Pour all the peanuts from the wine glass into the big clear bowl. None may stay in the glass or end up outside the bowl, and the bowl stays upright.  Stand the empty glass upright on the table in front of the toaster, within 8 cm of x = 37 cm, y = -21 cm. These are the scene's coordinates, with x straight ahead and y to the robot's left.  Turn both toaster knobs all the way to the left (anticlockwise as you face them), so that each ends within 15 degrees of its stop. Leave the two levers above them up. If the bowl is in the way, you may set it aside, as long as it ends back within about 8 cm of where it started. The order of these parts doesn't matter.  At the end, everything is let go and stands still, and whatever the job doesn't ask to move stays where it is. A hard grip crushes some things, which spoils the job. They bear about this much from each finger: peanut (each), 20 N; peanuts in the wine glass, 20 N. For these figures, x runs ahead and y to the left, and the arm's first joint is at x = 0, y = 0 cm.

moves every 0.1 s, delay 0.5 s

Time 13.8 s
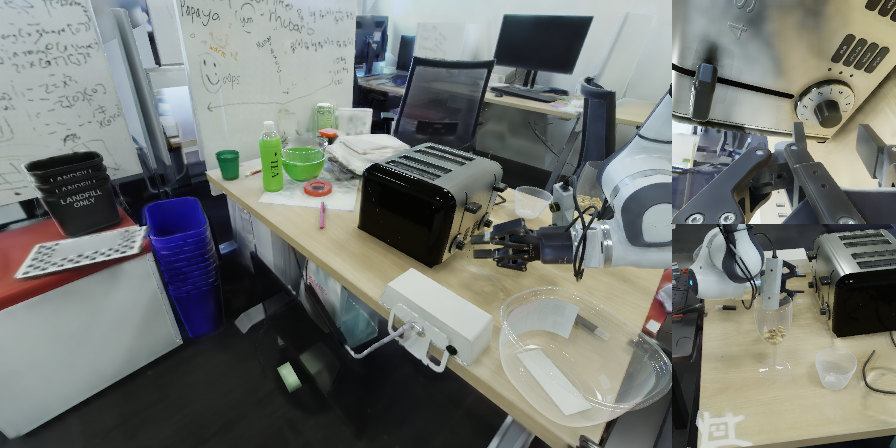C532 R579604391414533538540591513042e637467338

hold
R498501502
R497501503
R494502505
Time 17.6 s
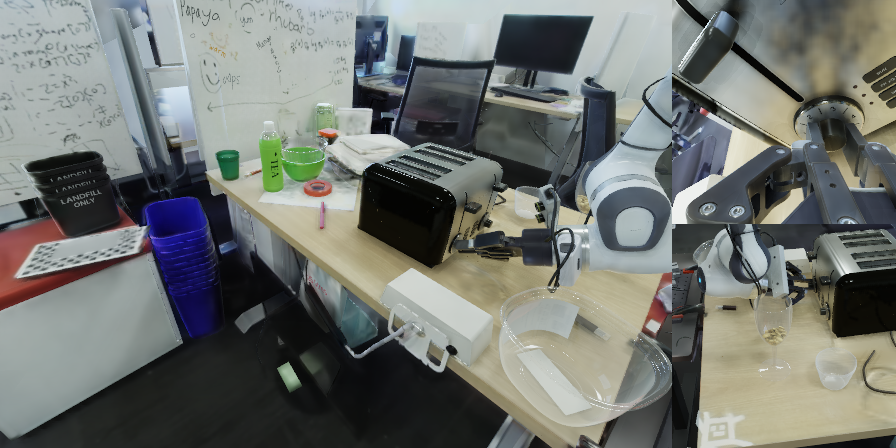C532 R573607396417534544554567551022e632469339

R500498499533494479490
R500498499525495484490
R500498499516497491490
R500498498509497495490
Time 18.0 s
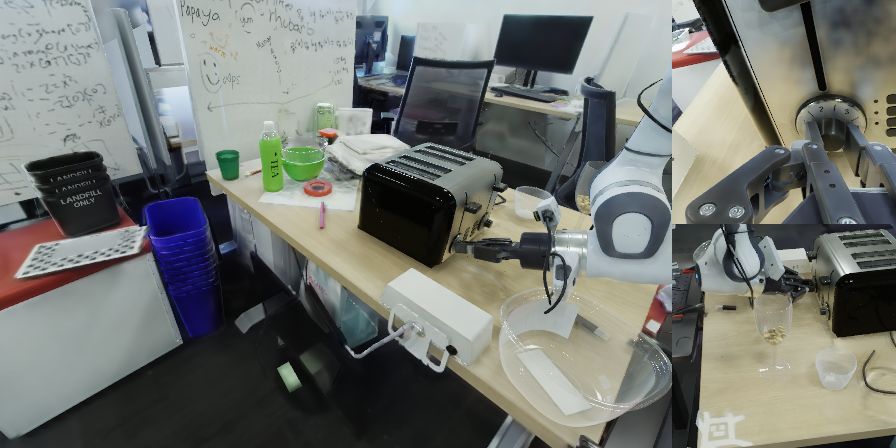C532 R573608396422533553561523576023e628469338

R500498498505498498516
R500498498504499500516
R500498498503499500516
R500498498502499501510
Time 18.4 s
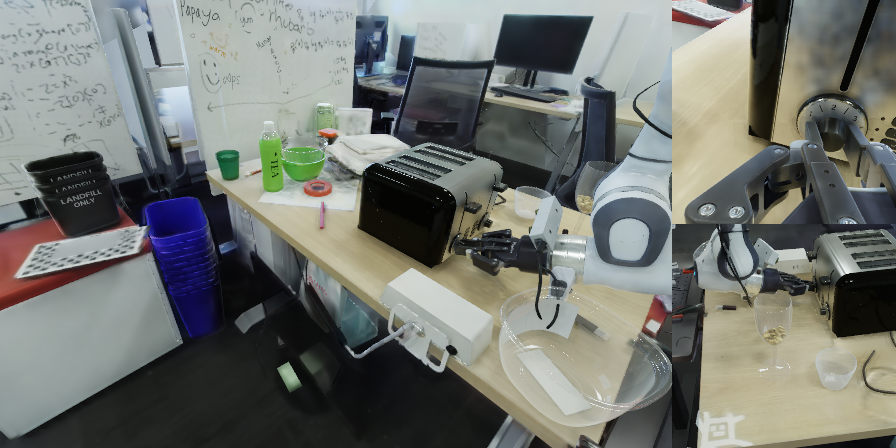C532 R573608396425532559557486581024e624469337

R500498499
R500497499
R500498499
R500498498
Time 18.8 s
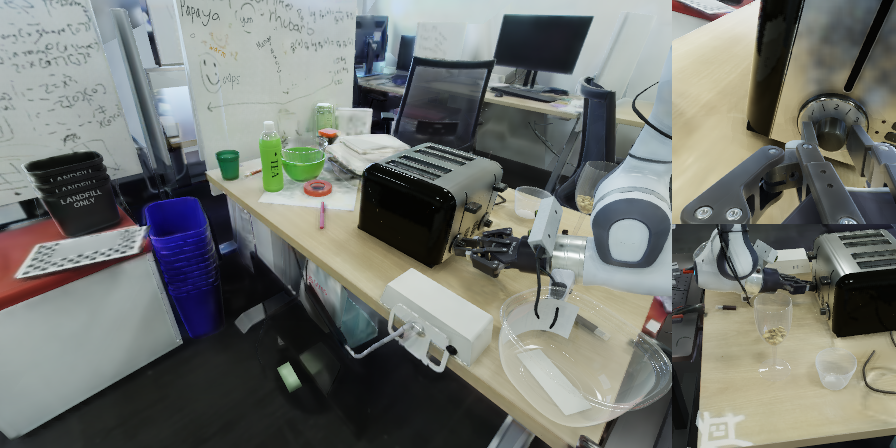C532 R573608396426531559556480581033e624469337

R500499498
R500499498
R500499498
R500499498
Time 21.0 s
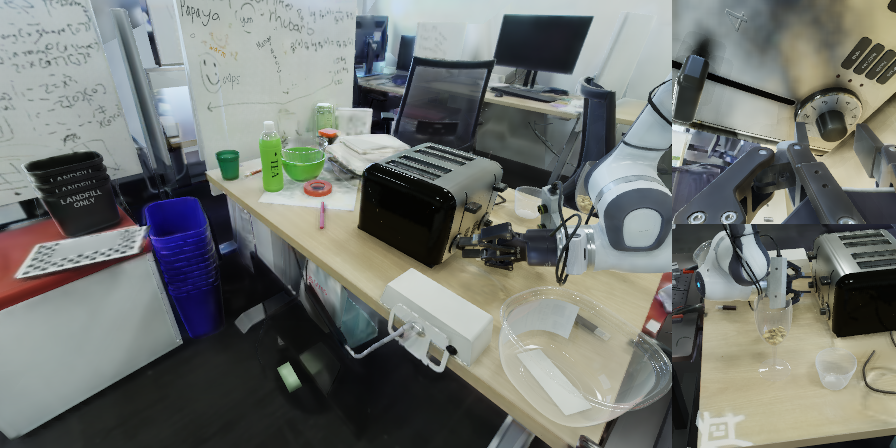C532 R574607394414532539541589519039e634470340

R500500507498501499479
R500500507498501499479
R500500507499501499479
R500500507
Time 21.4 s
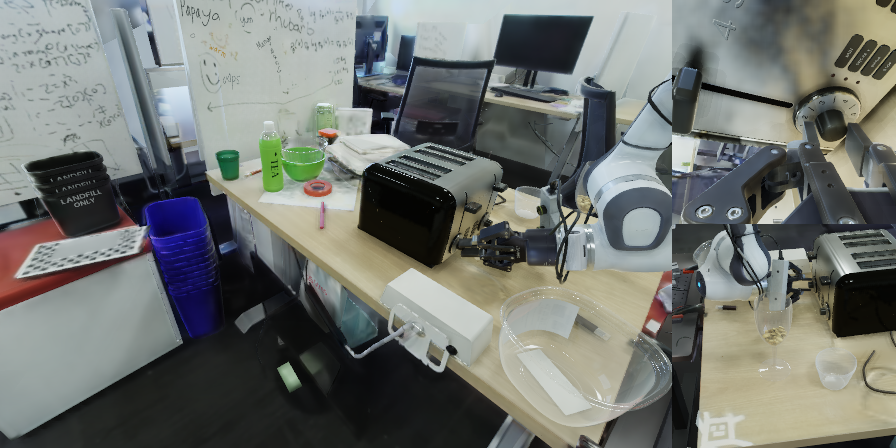C532 R574607394414532539540591514024e635470340

R500500507
R500500507
R500500507
R499500507505500497490
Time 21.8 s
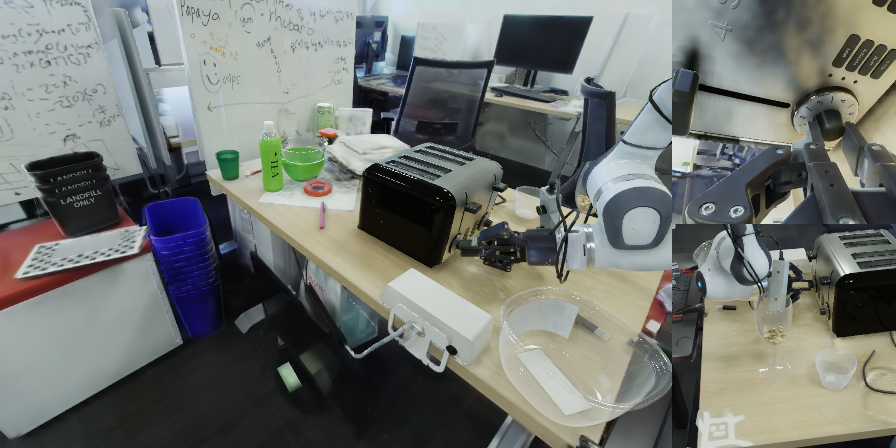C532 R574607394414533538540591513022e636470340

R499500507511498494490
R498501508525495487490
R497501509537493482490
R496501509545492477490
R496500509549492475490
R497499508551492473490
R497498507552492472490
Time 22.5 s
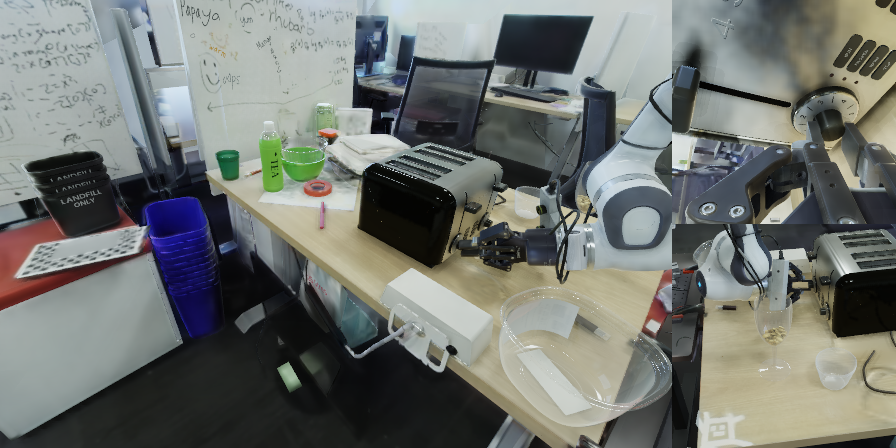C532 R574607394414533538542589518022e636470340

R497497507551492472490
R497497506549492472490
R496496505541494477490
R496495505532495482490
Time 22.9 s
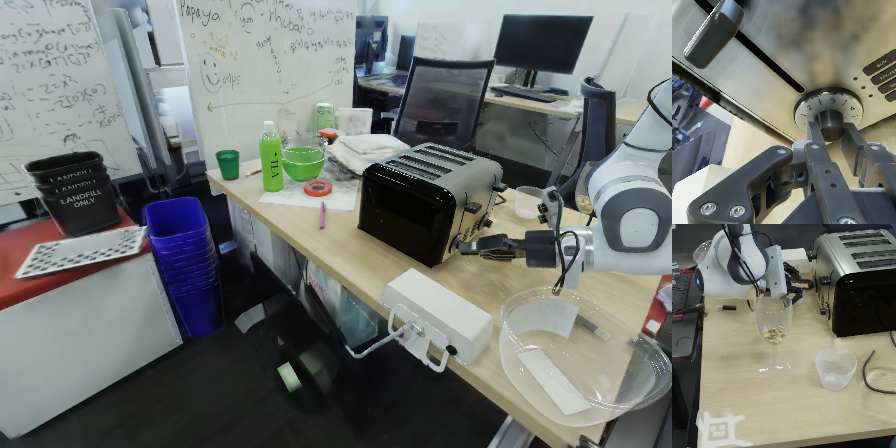C532 R574608394417534544554565554021e634469340

R496494504522497489490
R495494504515498494490
R495494504511499497490
R495494503509500498490
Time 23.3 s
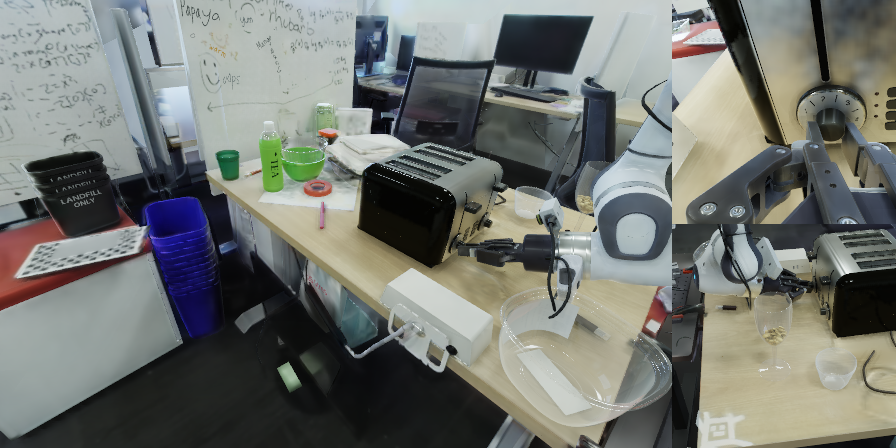C532 R574608395421534552560519578022e630469339

R495494503508500499490
R495494503507500499490
R495494503507500499490
R495494503507500499490
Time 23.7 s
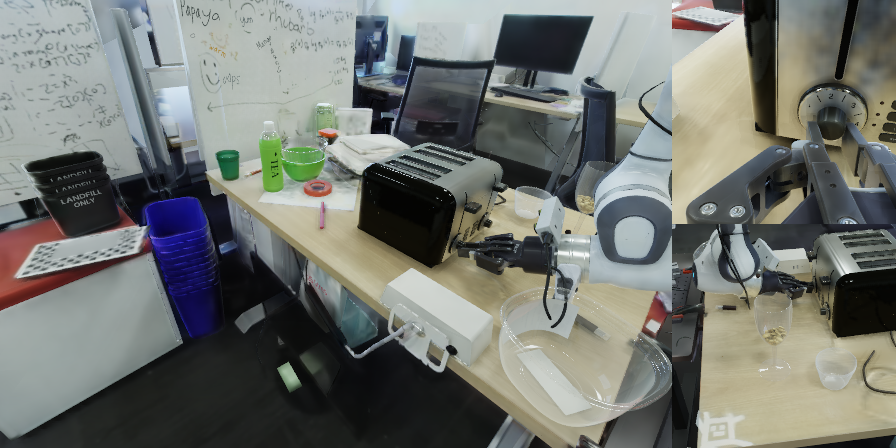C532 R575609395423533555558499582022e628469338

R495494503506500500490
R495494503505500500490
R495494503504500500490
R495494503504500500490
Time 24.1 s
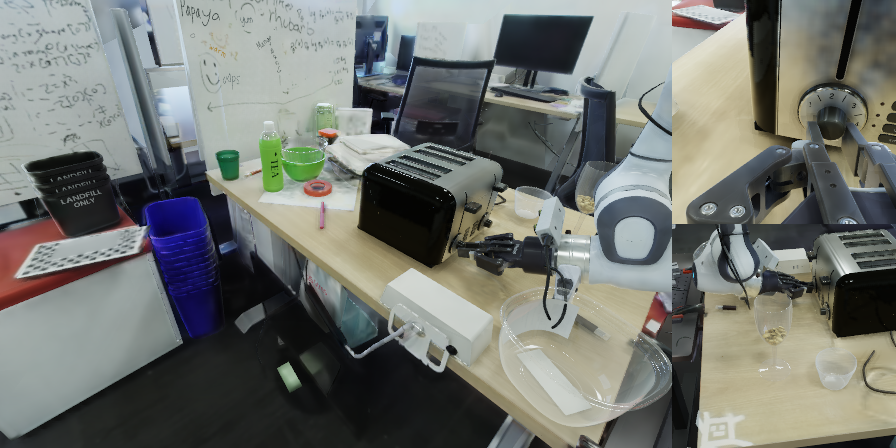C532 R575609395423533555558497582022e628469338

R495494503504500500518
R495494503504500500518
R495494503504500500518
R498497501502501500511
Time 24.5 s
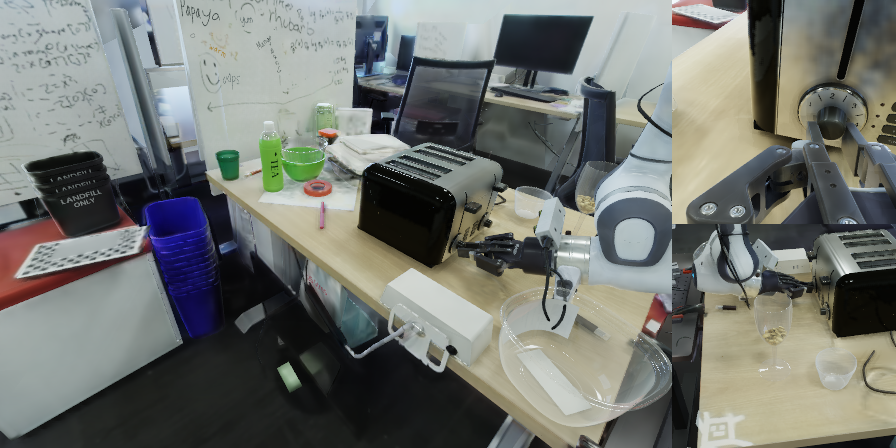C532 R575609395424533556558495582022e627470338

R502500500
R504500500
R504500500
R503500500
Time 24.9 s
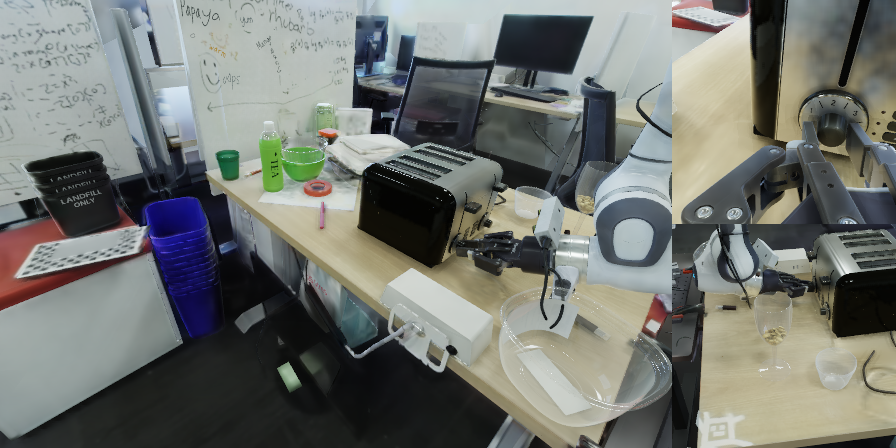C532 R573608396423531556557493582032e626470338

R503500500
R502500499
R502500498
R501500498
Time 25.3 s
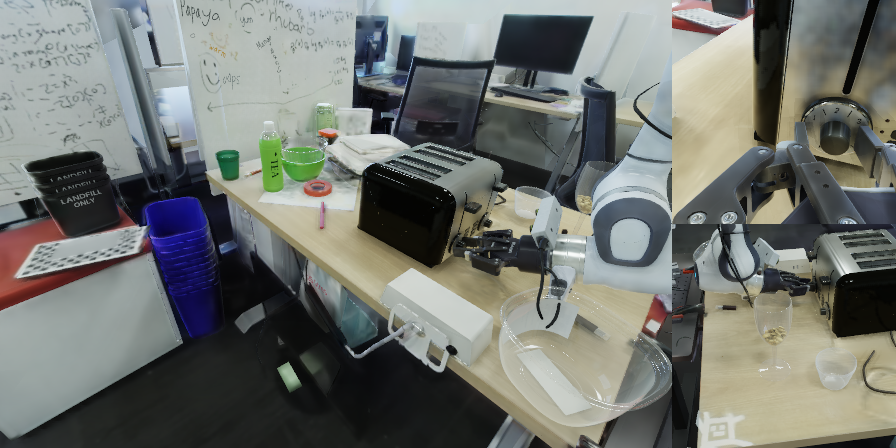C532 R573607396423530557557492582039e626470338

R505498495
R508497492
R518489486
R525482482
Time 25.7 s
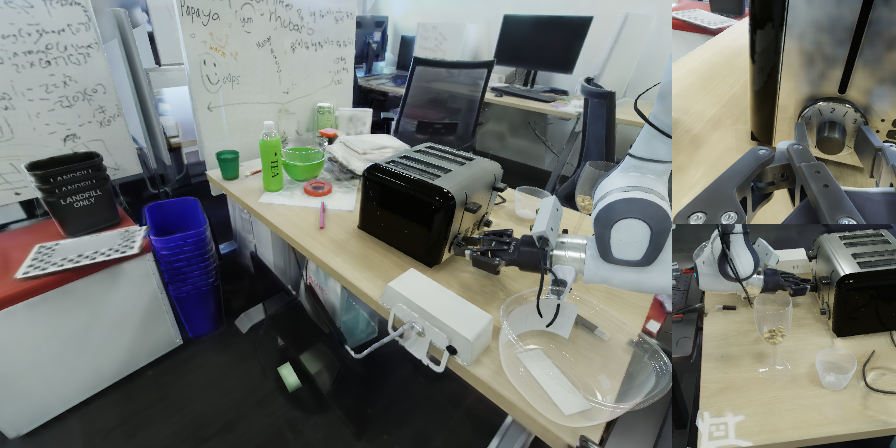C532 R573607396424530557558492581039e626470338

R535463496493504507500
R541446512487508514500
R543446524480517524500
R543455528476524530500
R539486525476525534500
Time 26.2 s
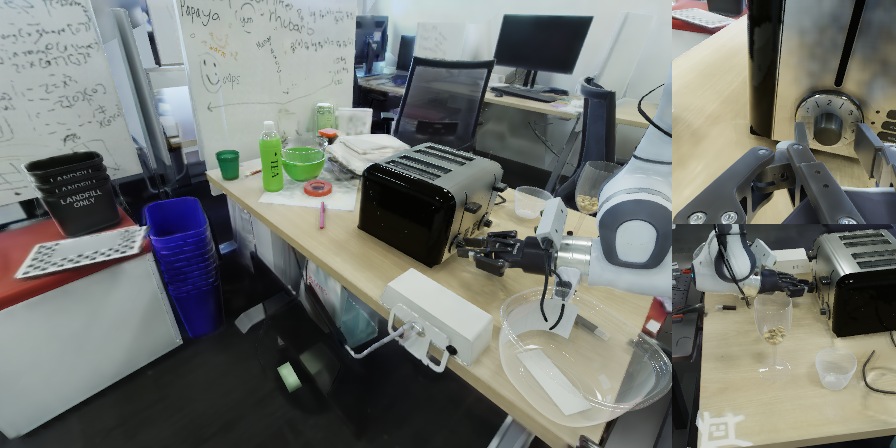C532 R576607395425530558559492580039e627469337

R536513524478526538500
R531535527483520532500
R529551533487514524500
R522549533491507515500
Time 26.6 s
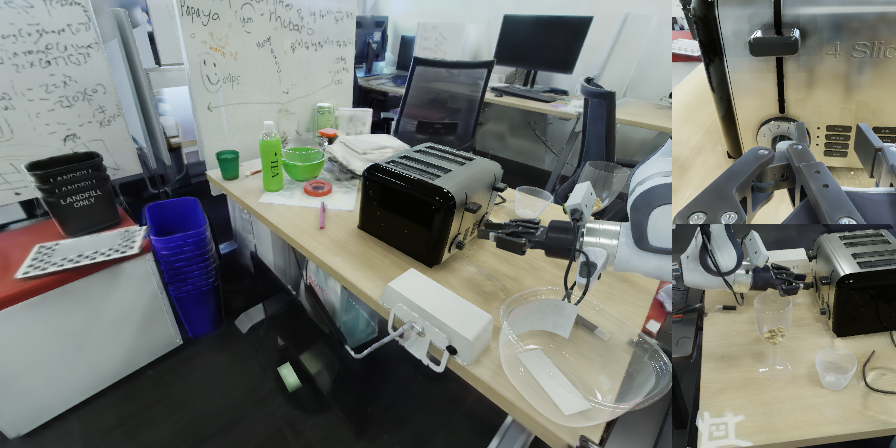C532 R586596400427526564568510573039e632463333

R515540533494504510500
R506526523496501507500
R500515515497500505500
R498508508498499504500
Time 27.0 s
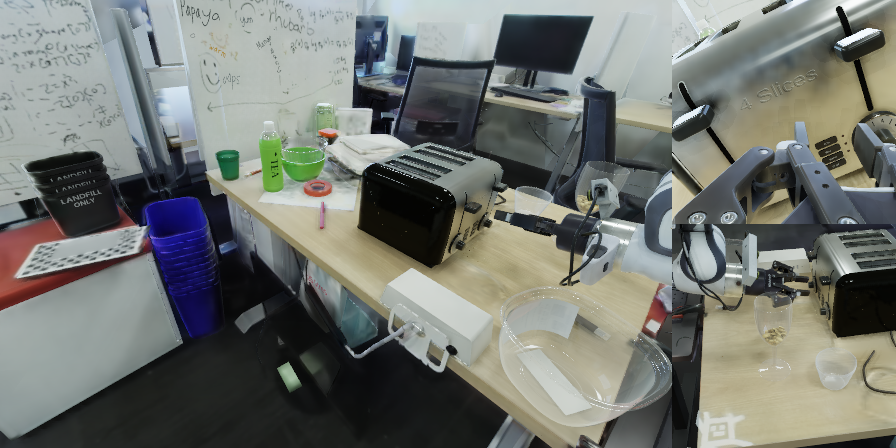C532 R598594407437518576574545551039e637464335

R497504505498499503500
R497503504498499503500
R497503503498499503500
R498504502498499503500
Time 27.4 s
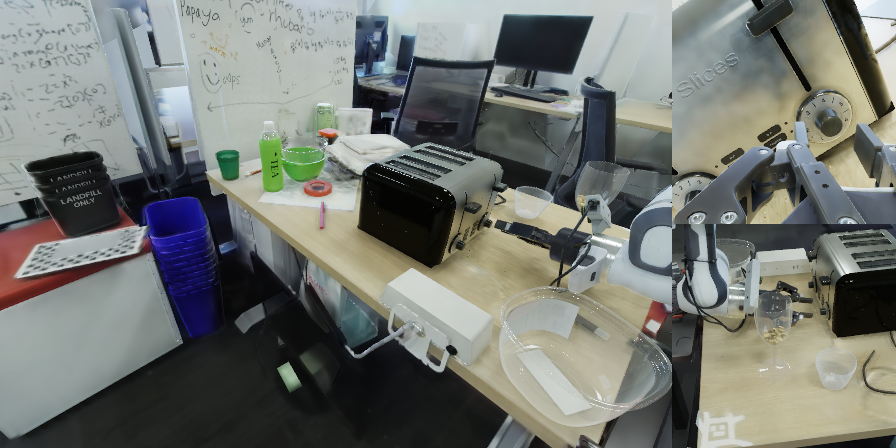C532 R603605414441517579573553544039e639474344

R499504501
R500504500
R500503500
hold
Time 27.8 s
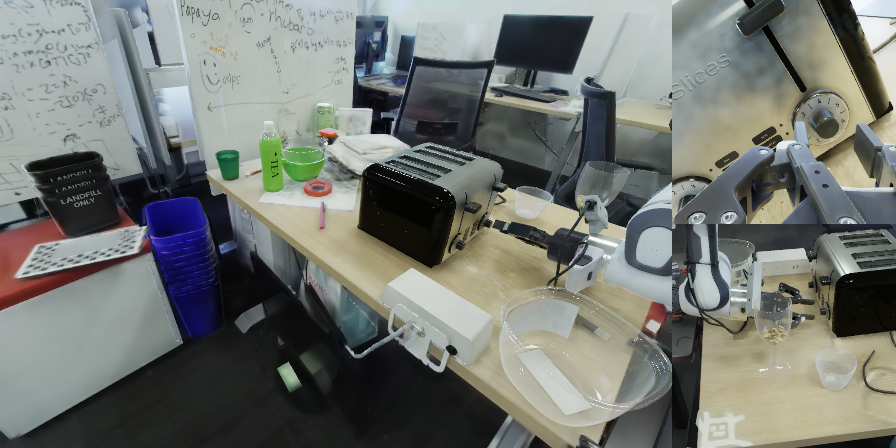C532 R603605415440516579572554544039e639476345

hold
hold
hold
hold
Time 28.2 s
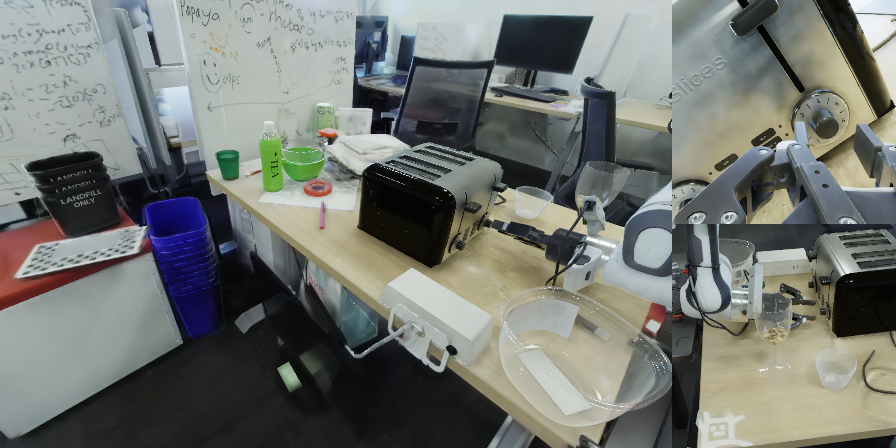C532 R603606416440515578570556543039e641477346

hold
hold
hold
R499498501
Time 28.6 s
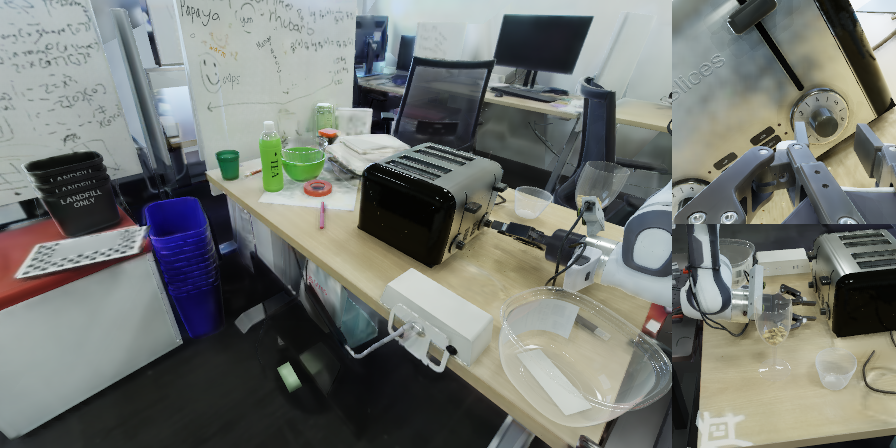C532 R603606416439516578570557543039e641477346

R498499503
R496499506
R494500508
R493500510
R492501511
R493502511
R493503510
R495504508
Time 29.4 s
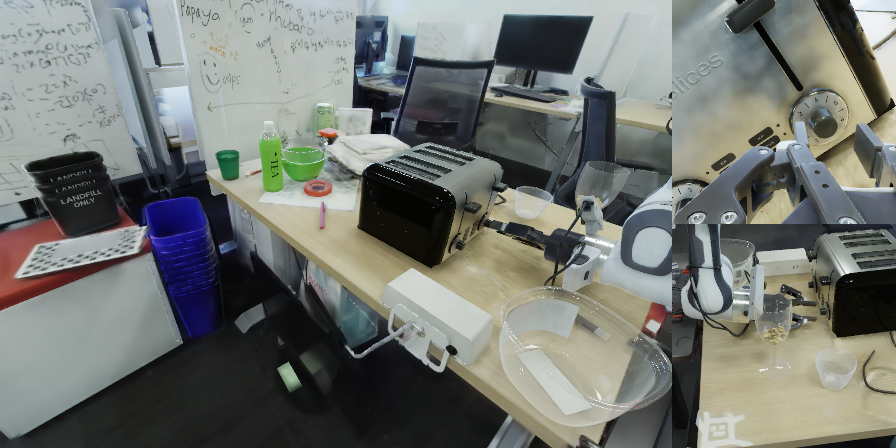C532 R602606417439516578570556543039e641477346

R496505506
R498505504
R499506503
R499506502
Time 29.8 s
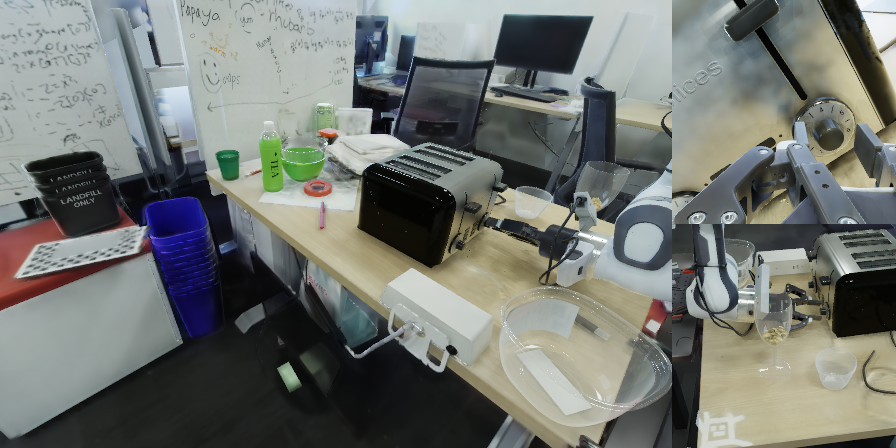C532 R600606419438516577570556544039e641477346

R500506502
R499505502500502500461
R500503502501502500461
R500501501501501500464
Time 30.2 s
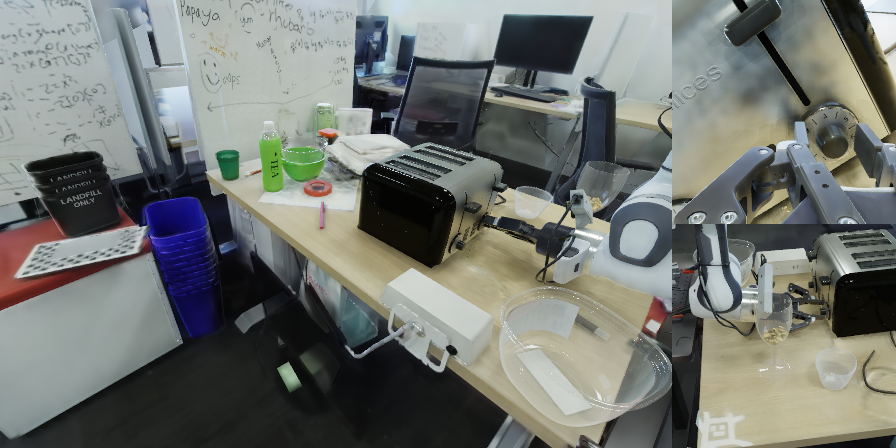C532 R599605420438516577570556545039e640477346

R501499501501500500473
R502500501501500500477
R502500501501500500477
R502500501501500500477
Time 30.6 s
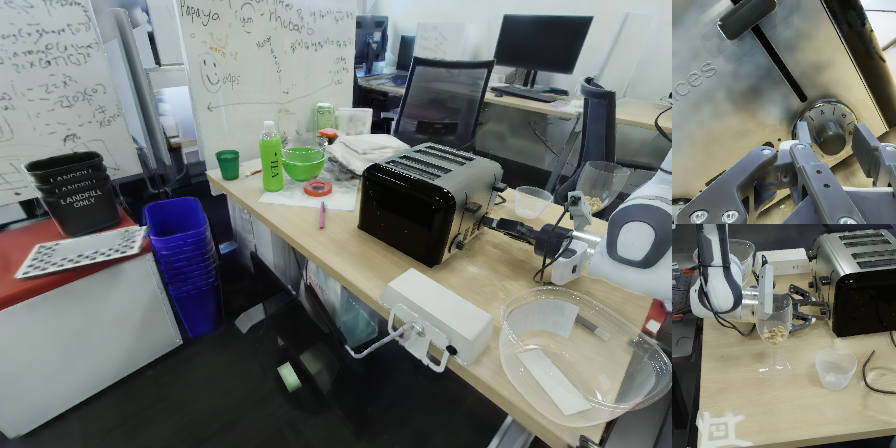C532 R599607421439516578570556543032e640478347

R502500501
R502500501
R502500501
R502500501
R502500501503499495490
R502500501505497489490
R501500502511494477490
R501500502515490467490
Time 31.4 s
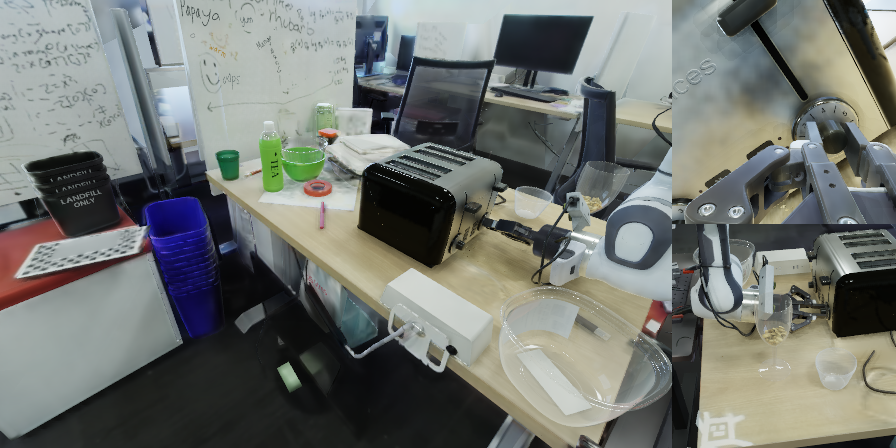C532 R599607421439516578570557543023e639478347

R501501502519488459490
R501501502521486455490
R501501502523485454490
R501500502525484454490
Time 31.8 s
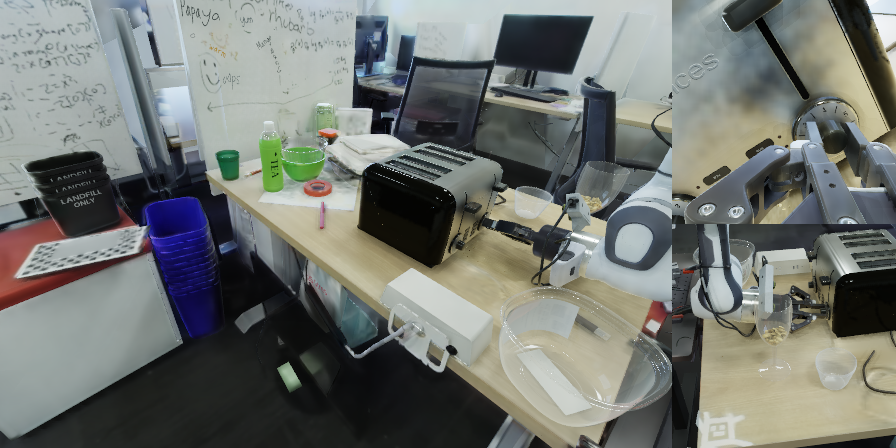C532 R599607421439516578572551547023e638478347

R501500502527484455490
R501500502529483456490
R501500502529484459490e491494493
R501500501529485461490e492496495
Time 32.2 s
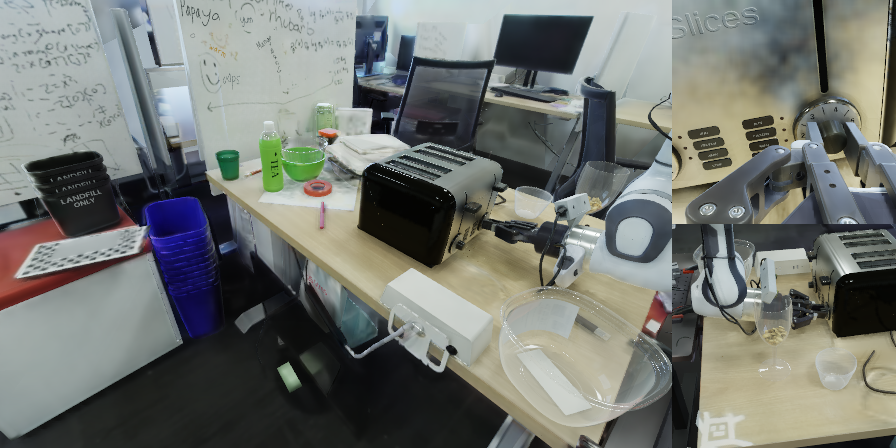C532 R599607421437523574577505563022e633476345

R501500501523488469490
R501500501518490476490
R500500501511494485490
R500500501506496490490
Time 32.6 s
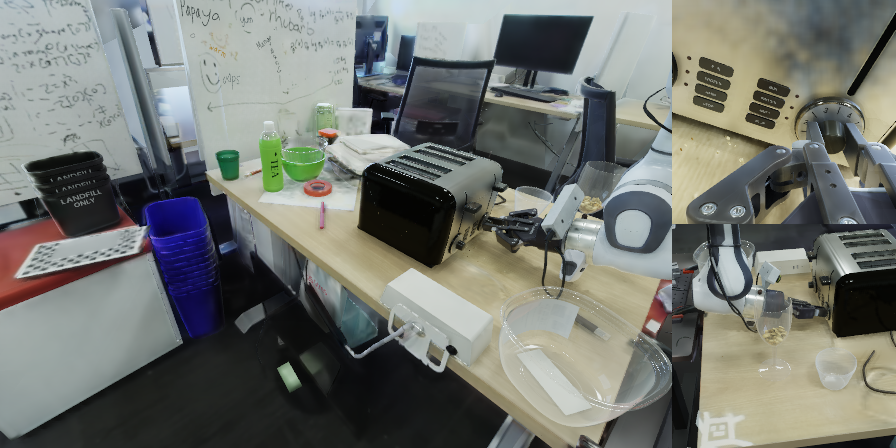C532 R599607421437527573562461568022e628474342

R500500501503498494517
R500500501501498496517
R500500501501499497517
R499500499500499497510
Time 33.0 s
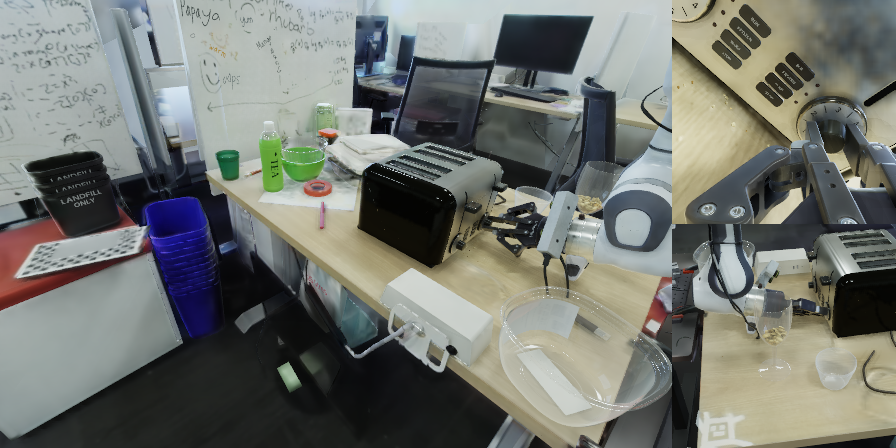C532 R599607421437528572540432561023e626474342

R498501496
R497501495
R498499496
R499498497
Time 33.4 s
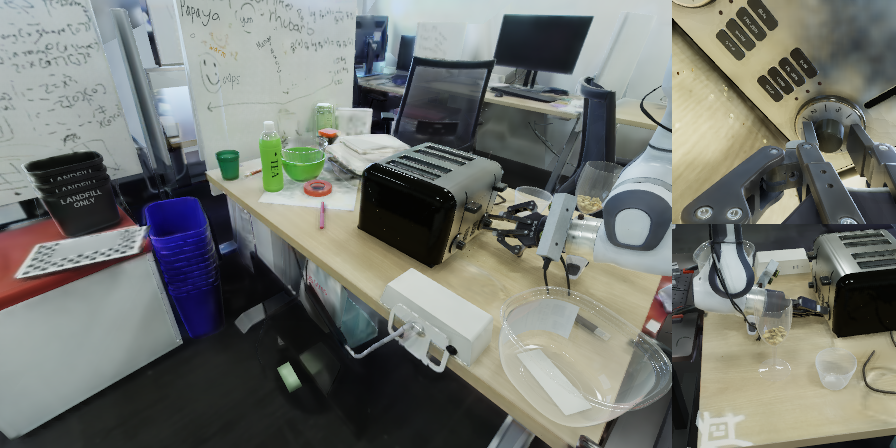C532 R599607422437528572535427559033e626474342

R500497498
R500497498
R500497498
R500497498
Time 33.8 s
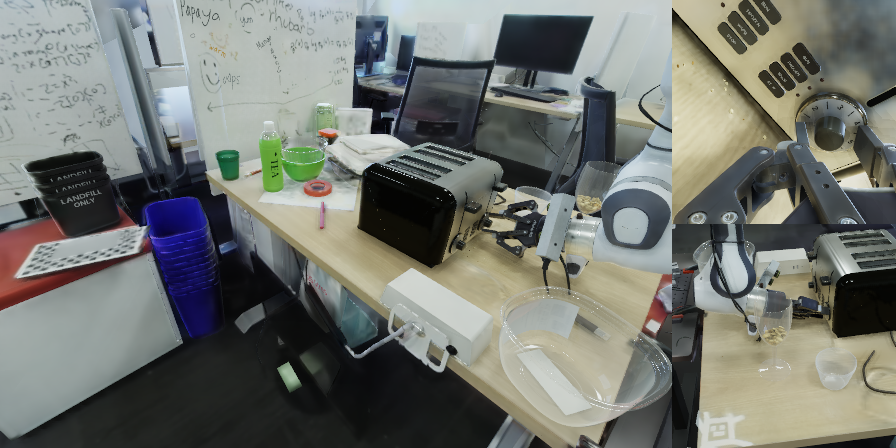C532 R599608422437529572533426559039e625474342

R500497497494502507500
R500497497488505513500
R500497497477511526500
R501497497468516536500
R502497498464519544500
R504498499463520549500
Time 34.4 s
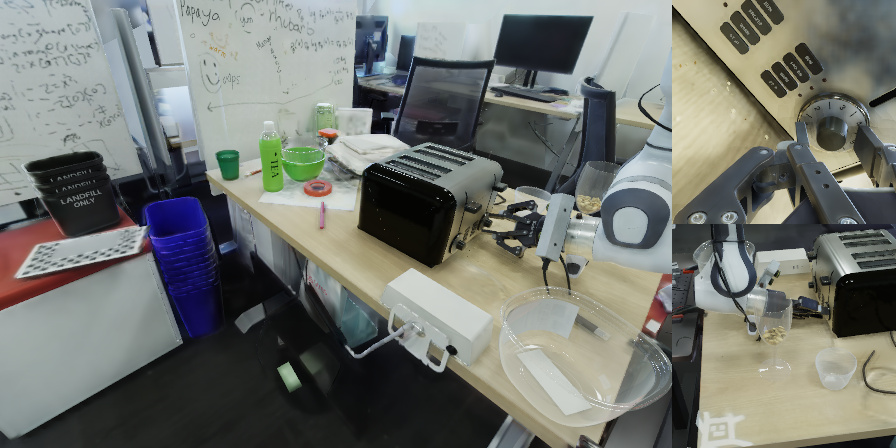C532 R599608422437530572533427560039e625474342

R504498499464521552500
R504499499465521554500
R503499499470519554500
R502500499474517552500
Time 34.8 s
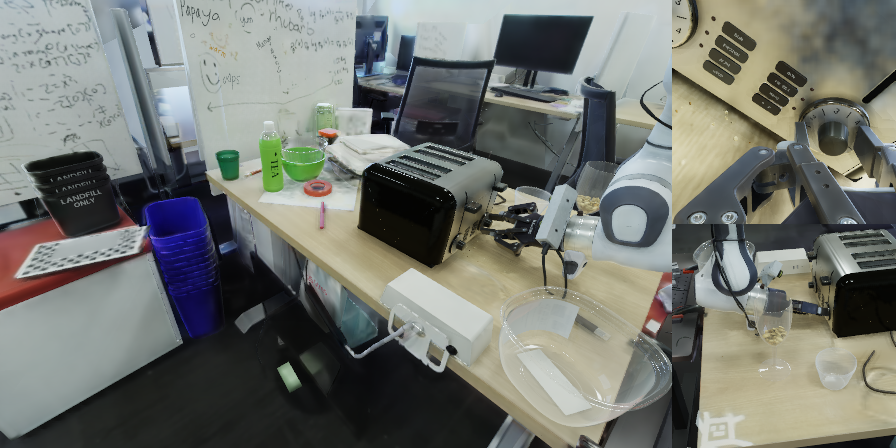C532 R598608421437531572554451568039e627473341

R503503499481514542500
R503504500486510533500
R503504501492507522500
R502502502496505514500
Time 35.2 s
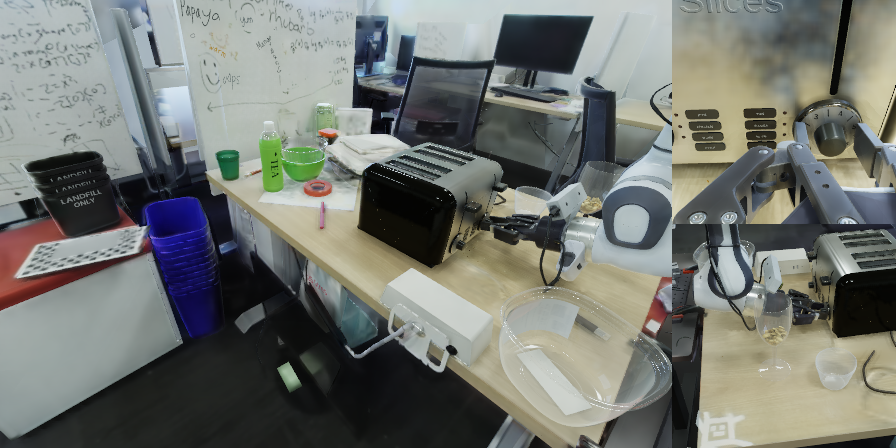C532 R598607421438527574578508562039e634473343

R501501502498503509461
R501501503499503507461
R502501503500503506464
R502501503500502506473
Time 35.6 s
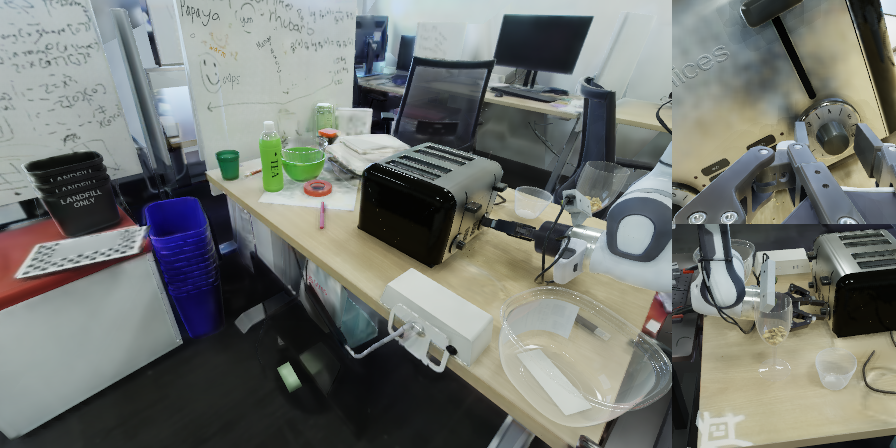C532 R599606420439520576574547547039e639476345

R500500503501502505478
R500500503501501503478
R500500503501501502478
R500500503
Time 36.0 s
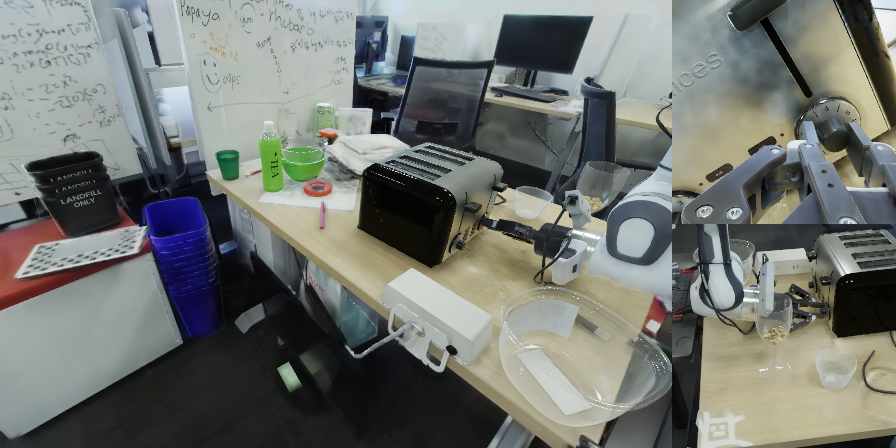C532 R599607420439519577572553545025e640477346

R500500503
R500500503
R500500503
R500500503502499494490
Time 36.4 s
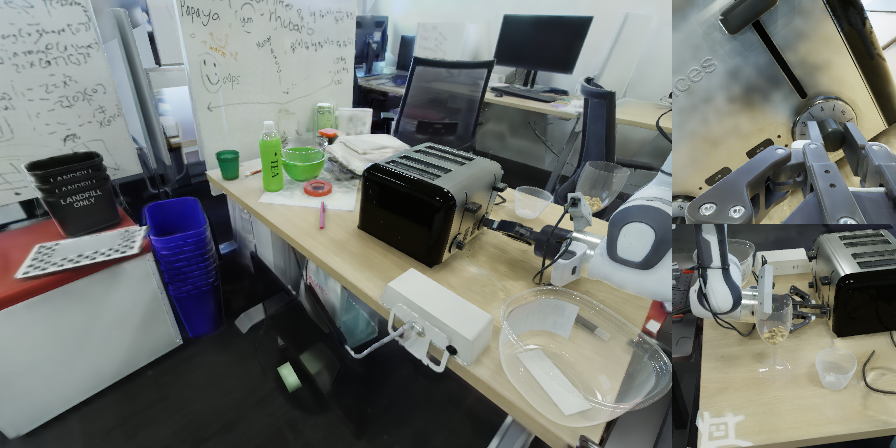C532 R599607420439516578571556544022e641478347

R500500503504497489490
R499500503511493476490e492490493
R499501503516489464490
R499501504520486456490
R499501504523484452490
R499501504525483451490
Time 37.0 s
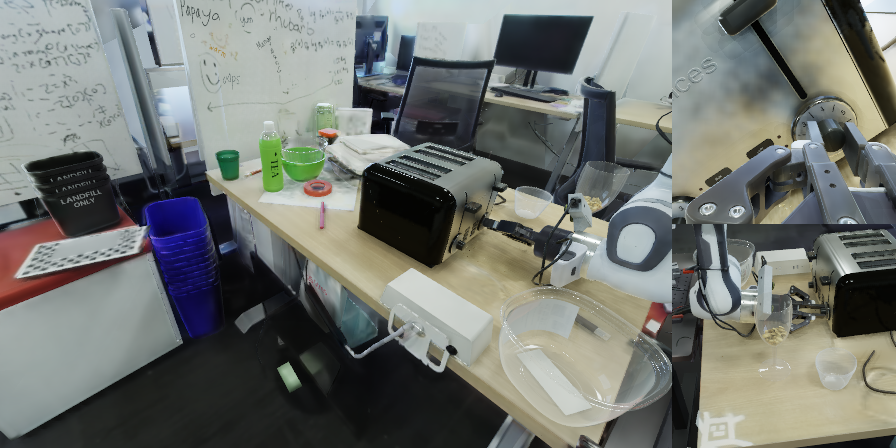C532 R599607420439515578571555544022e641478347

R499501503527482451490
R499501503528482453490
R499501503529483455490
R500501503524486464490
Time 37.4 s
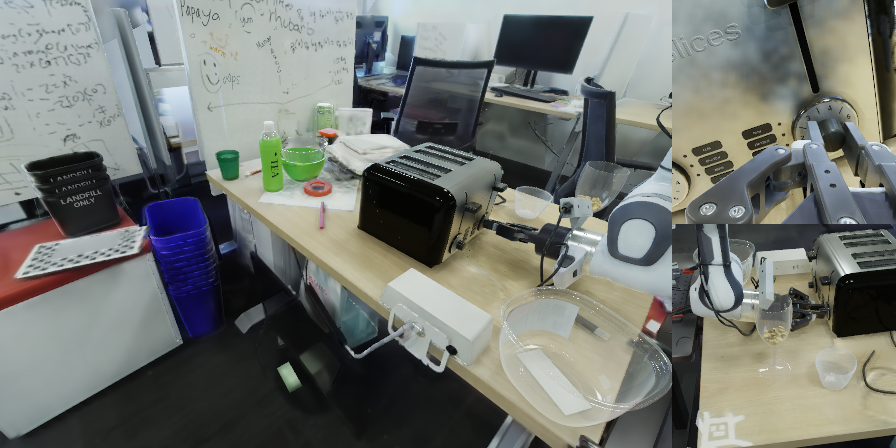C532 R599607420438519576578526557022e639477346

R500501502519488471490
R500501502512492480490
R500501502507494486490
R500501502504496490490
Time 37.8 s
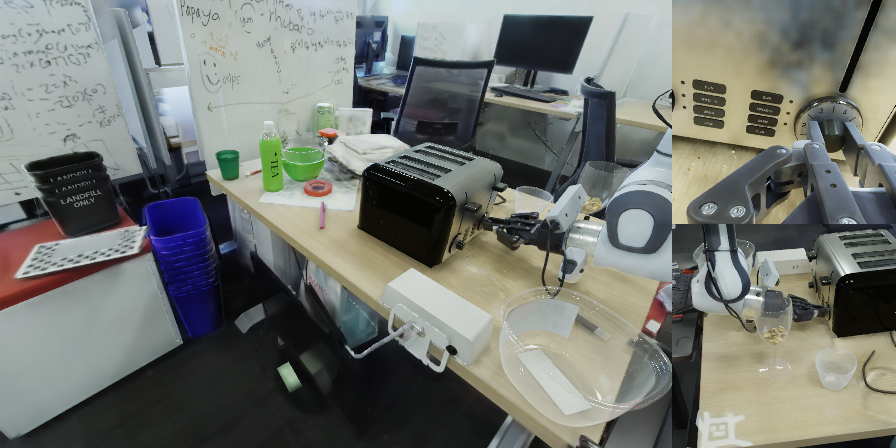C532 R599607420437526573569476568021e634474343

R500500502503497491490
R500500502503497492490
R500500502502497492490
R500500502502497493490
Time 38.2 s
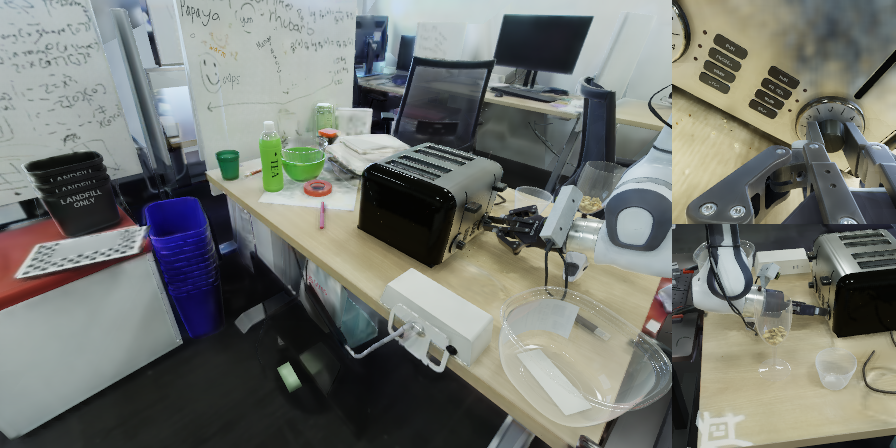C532 R599607421437528572555451567022e631473342

R500500502502497493490
R500500502502498493518
R500500502502498493518
R500500502501498493518
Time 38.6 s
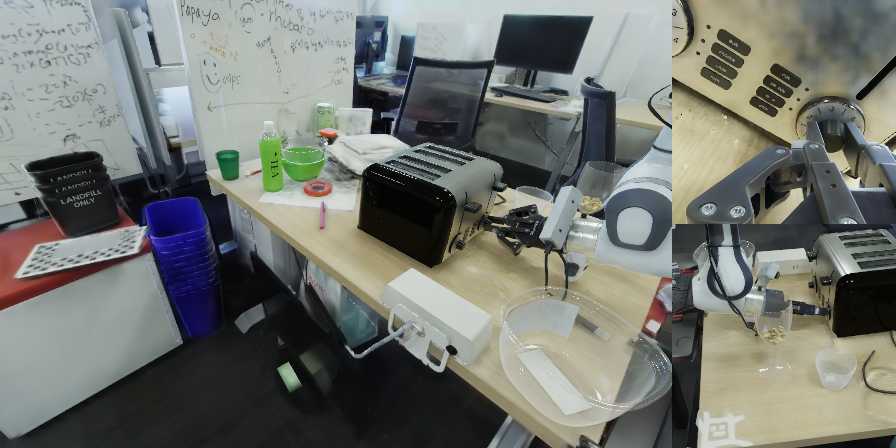C532 R599607421437528572554448567022e631473342

R501502500500498494511
R501503497500499495500
R501501496500499497500
R501500496
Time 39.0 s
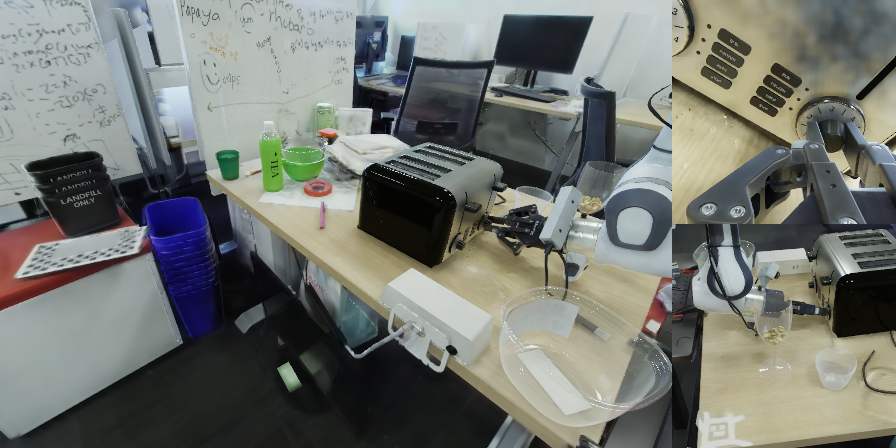C532 R599607421437528572553448567025e631473342

R502499497
R502498497
R502498497
R501498497
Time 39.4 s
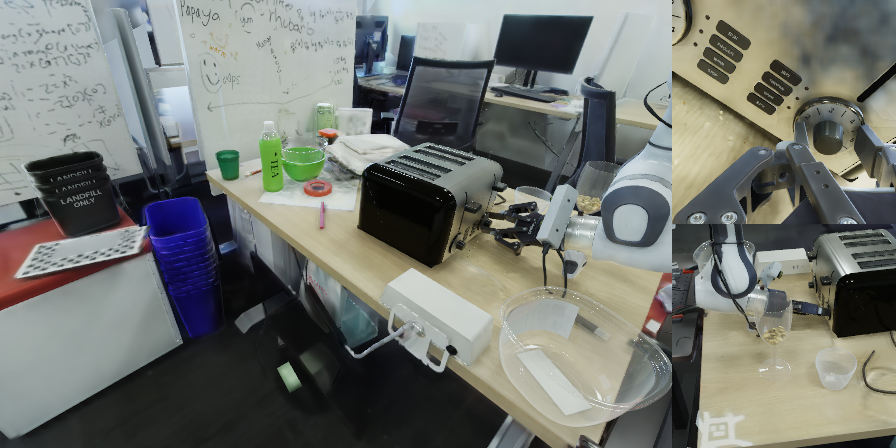C532 R599607422437530572549444567040e629473342

R501498497
R504498494
R507498491
R507494479499497500500
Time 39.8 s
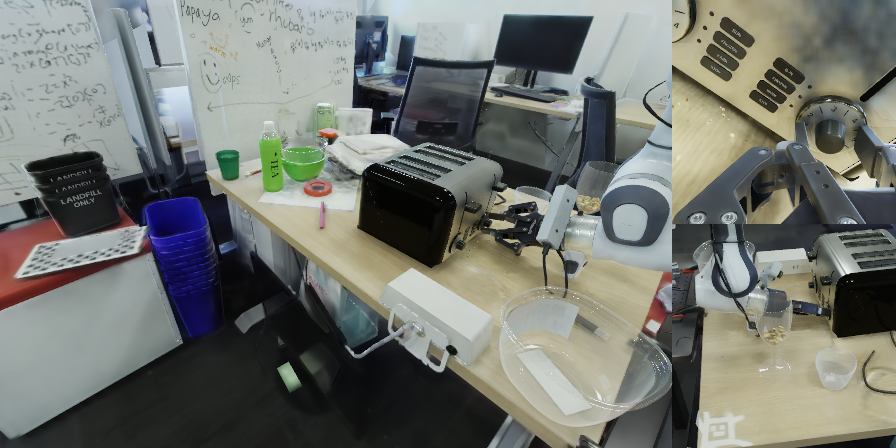C532 R599607422437531571548444567040e629473342

R505491468499494499500
R488482452499485497500
R471475439498477496500
R459469431497470493500
